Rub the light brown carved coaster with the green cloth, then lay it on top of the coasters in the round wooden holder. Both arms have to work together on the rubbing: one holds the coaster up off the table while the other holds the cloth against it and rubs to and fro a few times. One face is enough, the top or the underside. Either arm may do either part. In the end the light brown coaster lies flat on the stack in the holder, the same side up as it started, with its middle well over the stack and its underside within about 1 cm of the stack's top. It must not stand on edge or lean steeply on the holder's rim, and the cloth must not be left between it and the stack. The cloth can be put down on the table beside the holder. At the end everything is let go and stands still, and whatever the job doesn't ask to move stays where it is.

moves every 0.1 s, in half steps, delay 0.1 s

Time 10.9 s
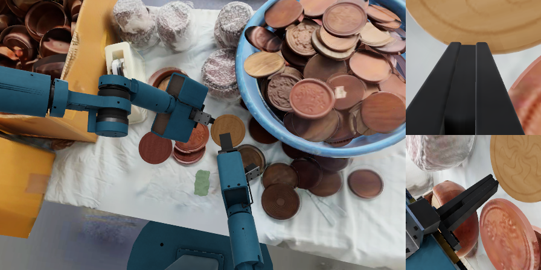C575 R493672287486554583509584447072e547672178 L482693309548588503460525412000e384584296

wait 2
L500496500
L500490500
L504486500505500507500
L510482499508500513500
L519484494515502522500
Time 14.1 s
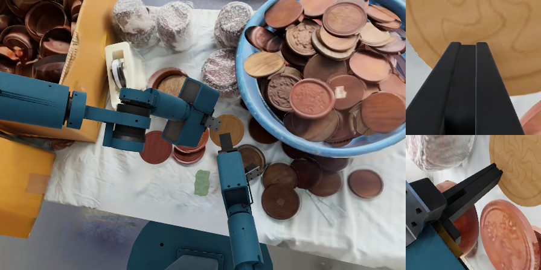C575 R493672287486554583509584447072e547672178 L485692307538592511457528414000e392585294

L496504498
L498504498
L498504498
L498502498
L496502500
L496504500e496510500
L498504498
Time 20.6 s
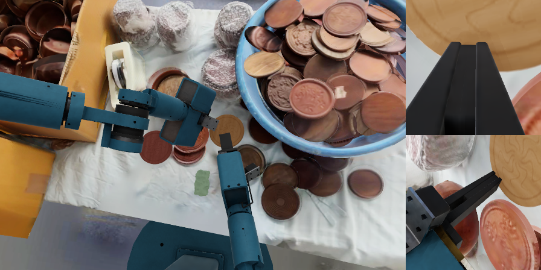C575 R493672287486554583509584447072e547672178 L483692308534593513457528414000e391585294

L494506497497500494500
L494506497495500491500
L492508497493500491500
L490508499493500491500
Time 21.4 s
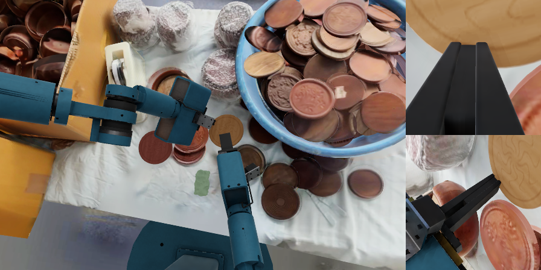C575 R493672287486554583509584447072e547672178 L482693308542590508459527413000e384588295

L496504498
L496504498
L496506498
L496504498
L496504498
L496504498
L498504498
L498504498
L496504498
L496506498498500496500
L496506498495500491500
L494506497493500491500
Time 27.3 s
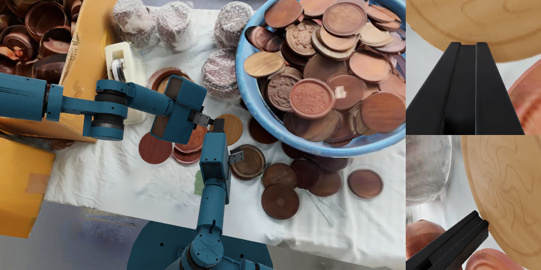C575 R490686301505556583504583444068e545670199 L482693308549587504462526411000e379591296

R503500506e517500508 L498504498
Re511500509 L498504498
L496504498
L496506498
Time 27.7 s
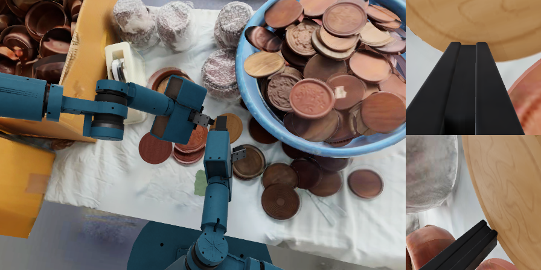C575 R490686302505554584503584446068e547670200 L482693308549587504461526411000e379591296

L496504498
L498504498
L498504498
L496504498
L496504498
L498504498
L498504498
L496504498
L496504498
L498500498
L500496498
L500488500
L502480500
R500500500500500500460e510498515 L498472500501502506500
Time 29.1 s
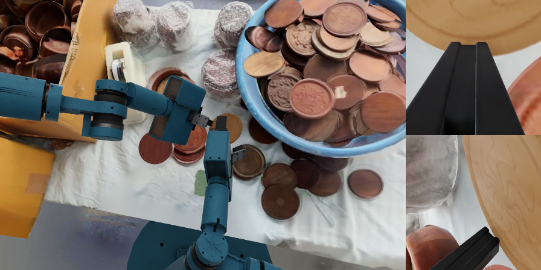C575 R490686302505554584503584446068e547670201 L480693307548588503461524411000e379589296

R500498500500500500460e512498517 L492466499499502508500
R502496500500500500460 L487462495497502512500
R502498498500500500460 L479464490498502518500
R502496498500500500475 L472464483497498527500
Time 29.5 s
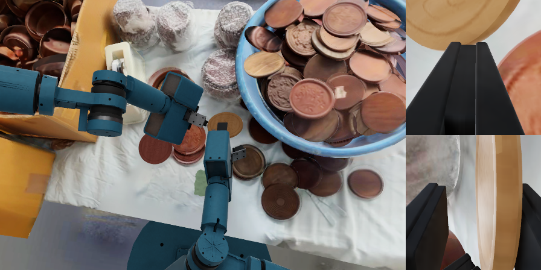C575 R490685302504554584503584446009e548669202 L477686306538593501458518411000e382582296

R502496498500500500491 L465468476496496533500
R502496498500500500494 L466470466496490535500
R502496498500500500494e514496517 L463472458498482534500
R502496498500500500494e514496519 L461472454497476530540
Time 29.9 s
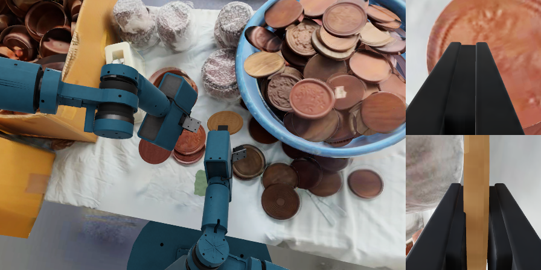C575 R491684301505554584503584446007e548669202 L469680299513599500463505407000e391571294

R504492498 L458472450497470525540
R502482498 L460474448498464514540
R502474498500498500494 L462476450499460508540
R498462498502490502494 L471480457500454504531
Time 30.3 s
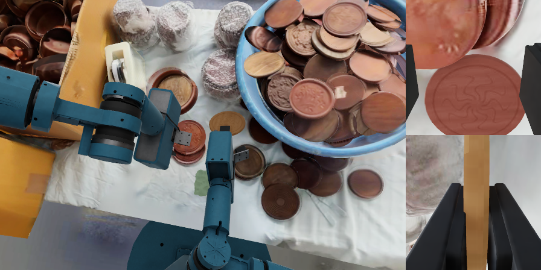C575 R491681300504554584503584446007e550669204 L459674287499600499489499401057e395562291

R492454501504486504494 L481484460500450502515e490480499
R490452503506482503494 L496492468500448502500e500494498
R486454502509476505494 L513498472500446500500
R487464508509472505494 L524504479500442500500
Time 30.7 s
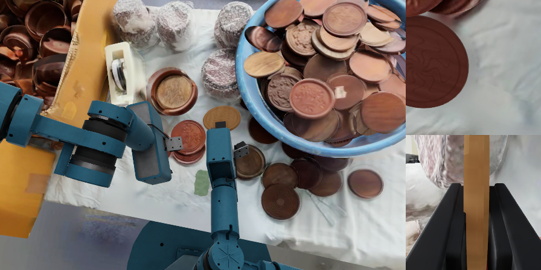C575 R489670301490550586507587451007e557668206 L458672280499600499531500405072e396557290

R489472513509470505494 L532508484500442500500
R490478517511468507494 L536510484502442500500
R490486519511468505494e580486511 L536510484502440500500e531520490
R494490521511468505494e576482512 L534510484500440500500e527528493
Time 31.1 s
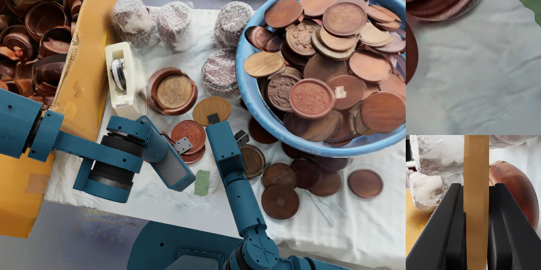C575 R485665304467542585515591461007e571666210 L465674278499600501571501429072e404557286

R492488519509466507494 L536512480498442500500
R494488521509466505494 L534510484500444502500
R495488523511468505494 L535510486500444500500
R496492521508470503494e562466529 L529508489500454500500e517526494
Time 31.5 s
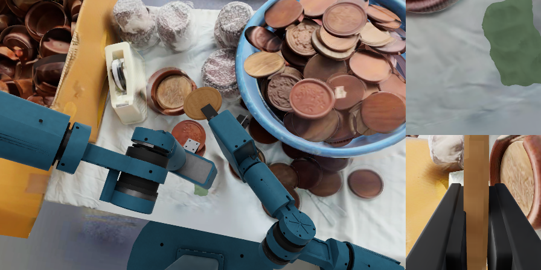C575 R482661308443532576517595474007e587661214 L473676273499600499595501468072e410561284

R496494519508472503494 L523506489500466500500e508532501
R498494514504482504494 L517506488498476500500
R503500510502490500494 L509502495500484500500
L506500497500494500500
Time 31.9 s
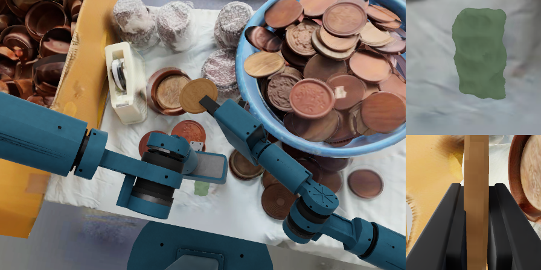C575 R481659311431526568519597482007e595656218 L476678273499600499599501488072e413564283

R502506502 Le495514507
R500506498 Le493514507
R500506498
R500504498
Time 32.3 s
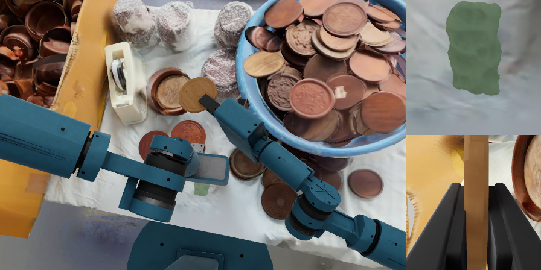C575 R481659311431526568519597482007e596655219 L477678272499600499599501487072e413565283

R500504500
hold
hold
hold
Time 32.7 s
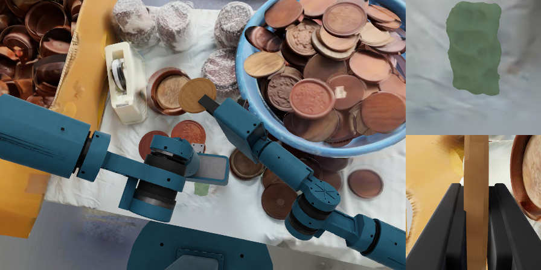C575 R481660311431527567520596481007e596655219 L477678272499600499599501487072e413566283

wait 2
L500508498500496500500
L499516494
L501532488500492500500
L502544482500488500500e502550504
L500546484500492500500e499558506
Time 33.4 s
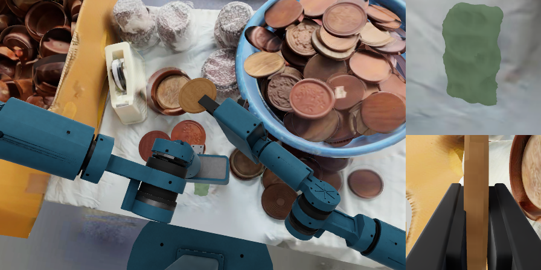C575 R481660311431527567520596481007e596655219 L477683271499600500600501494072e414569283

L502544484498494500500
L501536492
L500530496e493542505
L498520498e487542508
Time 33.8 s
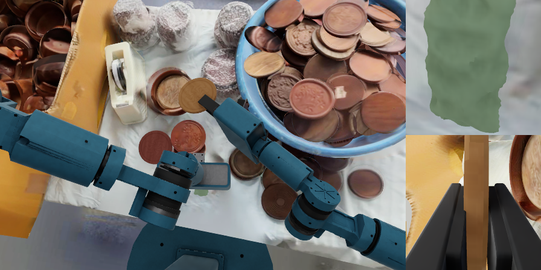C575 R481660311431527567520596481007e596655219 L477691269499600500600501496072e414578283

L500514496
L500506500500500500493
L500502500500500500493
L500500500500500500485
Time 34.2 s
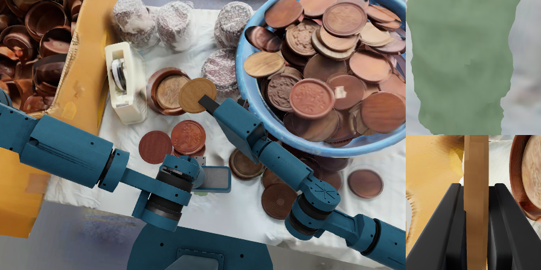C575 R481660311431527567520596481007e596655219 L477693268499600499600501496067e413582284

L500500500500500500485
L500500500500500500485
L500500500500500500485
L500500500500500500485
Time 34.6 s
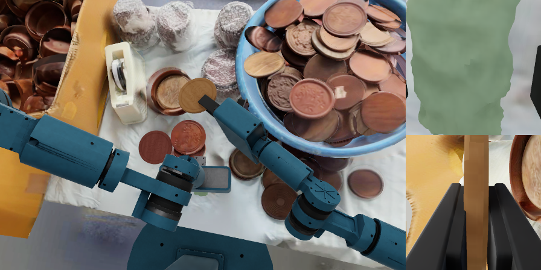C575 R481660311431527567520596481007e596655219 L477693268499600499600501496044e413582284

L500500500500500500485
L500500498500500500485
L500500500500500500485
L500500500500500500485
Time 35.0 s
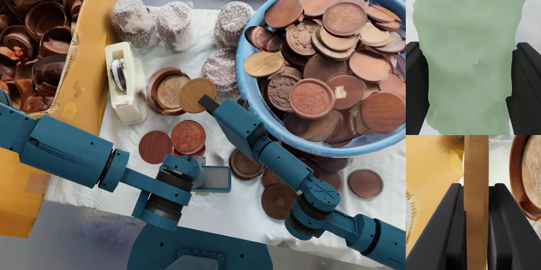C575 R481660311431527567520596481007e596655219 L477693268499600499600501496027e413582284

L500500500500500500485
L500500500500500500493
L500500500500500500493
L500500500500500500493
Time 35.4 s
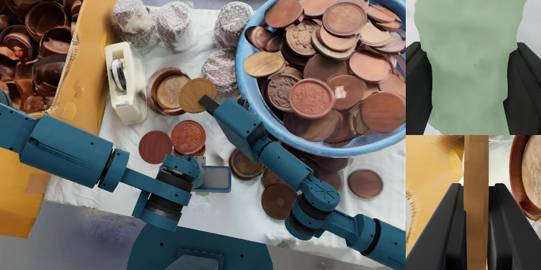C575 R481660311431527567520596481007e596655219 L477693268499600499600501496026e413582284

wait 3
L500494500
L500490500
L500478502
L498468502e481502510
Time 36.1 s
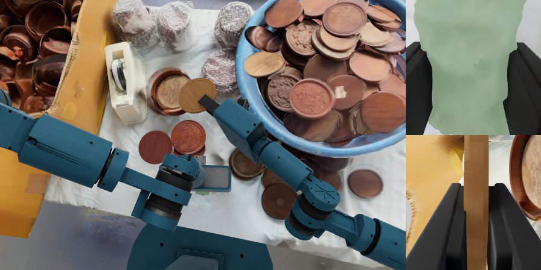C575 R481660311431527567520596481007e596655219 L477691268499600499600501497026e412581284

L491456511500506496490e464500520
L485450514497510494490
L475444527497516494490
L468440536497520492490
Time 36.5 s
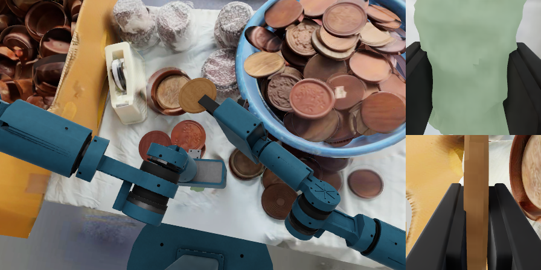C575 R481660311431527567520596481007e596655219 L474680271502600498599498488026e403578289

L461438543497522490490
L457438547497526490490
L464440552497526490490
L470442556495526489490
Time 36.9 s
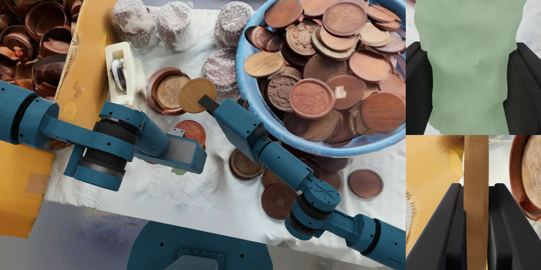C575 R481660311431527567520596481007e596655219 L466668280508599494594491469026e389572294

L481448565495526489490
L490452570497524490490
L498456573497524490490
L505458576495526489490
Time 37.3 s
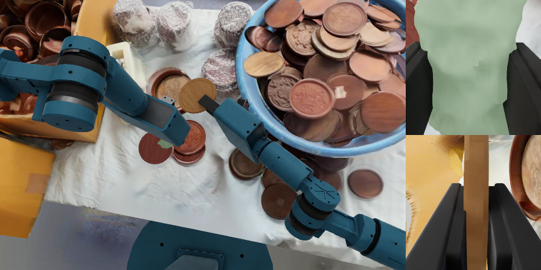C575 R481660311431527567520596481007e596655219 L463657295514598489585482450026e380571296

L510466571495522491490
L513474565497520492490
L520486552497516494490
L527496545497512494490
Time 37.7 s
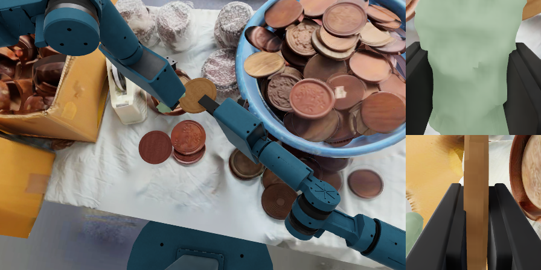C575 R481660311431527567520596481007e596655219 L465651310517597484575476438026e383572296

L532506535498510496490
L533512528498506498490
L531514523500506498490
L526512517
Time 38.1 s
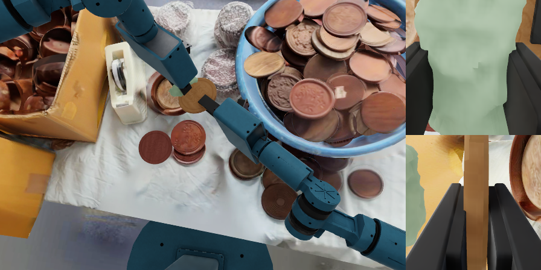C575 R481660311431527567520596481007e596655219 L472652317519596482570474433026e393576293

L517508510498502498490
L511506505
L506502503
hold
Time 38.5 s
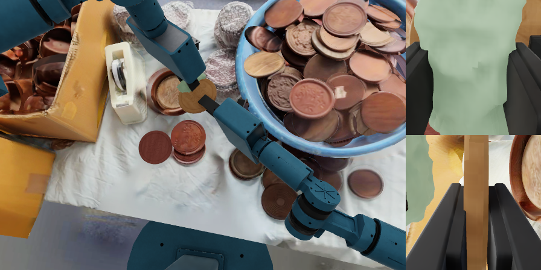C575 R481660311431527567520596481007e596655219 L475653318519596481569473433026e399578291

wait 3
L500504500
L500508498
L502516496
L506522495
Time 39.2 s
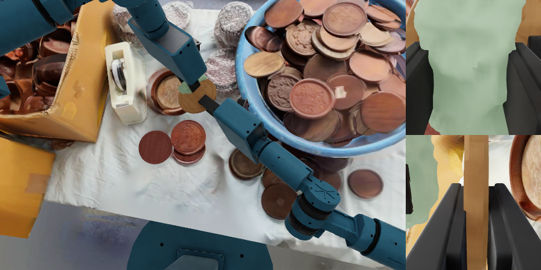C575 R481660311431527567520596481007e596655219 L475655317519596480568472433026e399579291

L506522495
L504520496
L502518496
L504516496
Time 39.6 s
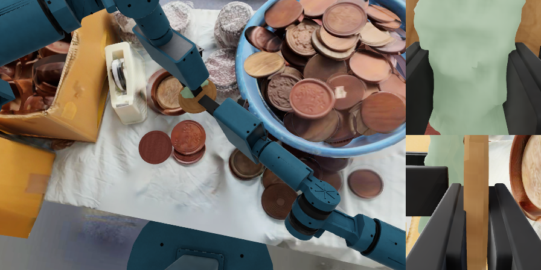C575 R481660311431527567520596481007e596655219 L476659317519596480569472433026e400581290

L502512498
L502508498
L514504513
L527500525
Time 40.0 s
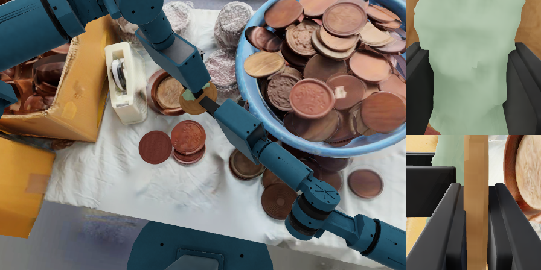C575 R481661311431528567520596480007e596654219 L477661318519596480569473433026e403582289

L522500514
L508502501
L488500485
L475500473
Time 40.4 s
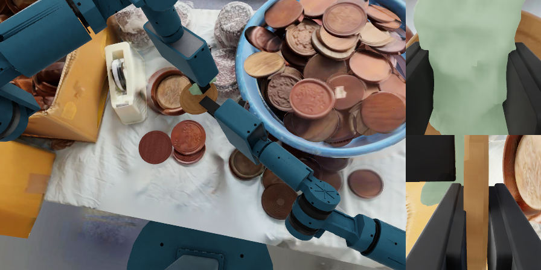C575 R481662311431529567520596479007e596654219 L479661319519596481569473432026e407582287

L467500472e422472537
L467500472e435470528
L476500485
L492500497
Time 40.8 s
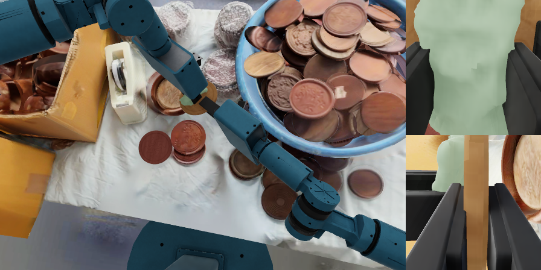C575 R481661311431528567520596480007e596654219 L473661314520596480568472432026e396579292

L512500513
L527500525
L533502528
L533502528
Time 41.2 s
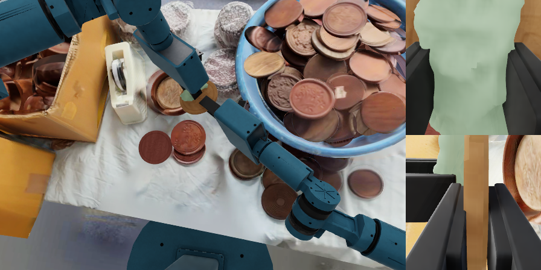C575 R481661311432528567520596480007e596654219 L477661318519596480569473433026e402580289

L522502514
L510502499
L488500485
L475500473
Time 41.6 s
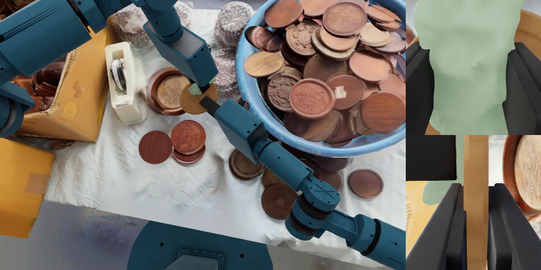C575 R481662311431529567520596479006e596654219 L479661319519596481569473432025e407581287

L466498470
L466500470
L480500484
L494500497
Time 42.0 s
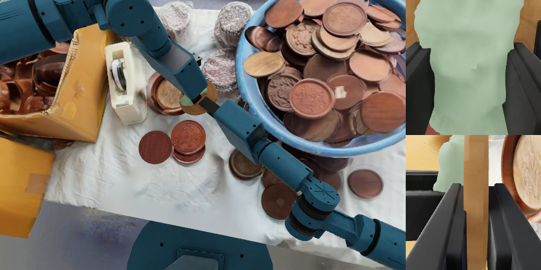C575 R481662311431528567521596480007e596654219 L473661314520596481568472432025e396579292

L512500513
L525500527
L531502529
L533502526
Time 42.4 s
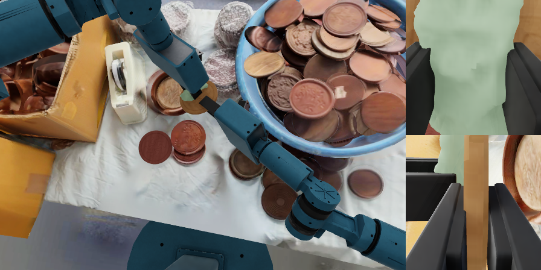C575 R481661311432528567520596480007e596654219 L477661318519596480569473433025e402580289

L522502514
L508502499
L488500485
L475500473
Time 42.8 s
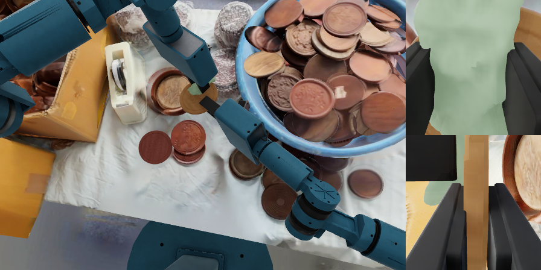C575 R481662311431529567520596479006e596654219 L479661319519596481569473432025e406581287

L468500469
L466500470e437470527
L480500484e467476514
L492500499
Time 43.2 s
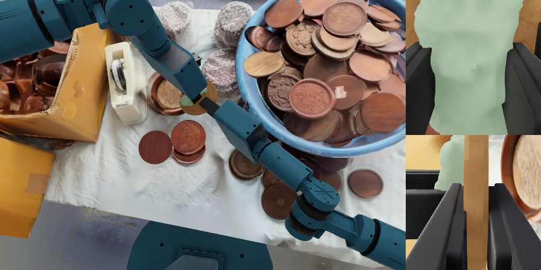C575 R481662311431528567521596480006e596654219 L473661314520596481568472433025e396578292

L512500513
L525500527
L531502529
L533502526
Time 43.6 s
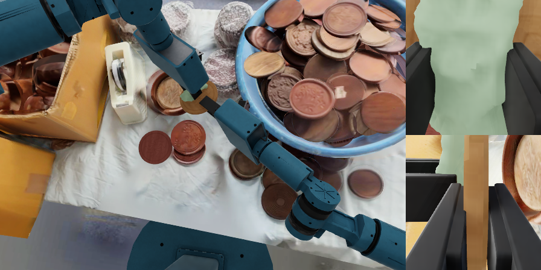C575 R481662311432528567520596480007e596654219 L477661318519596480569473433025e402579289

L522502514
L510502499
hold
hold
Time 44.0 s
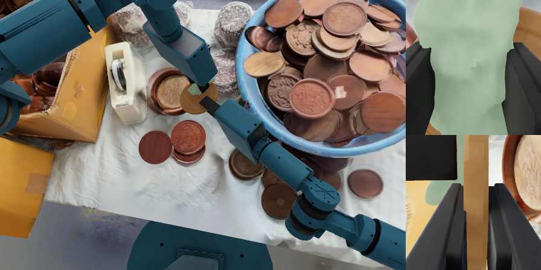C575 R481662311432528567520596479007e596654219 L479661320519596480569473433025e411581285

hold
L498496500
L498490500
L494482501
L490474501
